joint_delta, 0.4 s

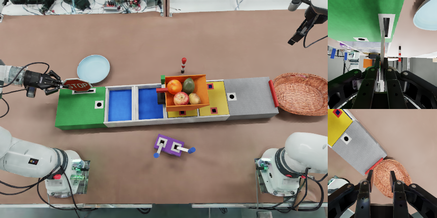R joints -16 -23 15 -125 7 104 -52, 448 -504 391, 0 0 -100, 77 -64 0, 32. L joints -15 8 44 -143 -55 98 -26, 370 517 169, 0 -87 -49, 100 2 -4, 5. Camera -80 9 1036, 34 2 -94, -1 -100 -2

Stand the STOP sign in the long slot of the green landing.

R500500500500500500500501 L504539494509480495529495
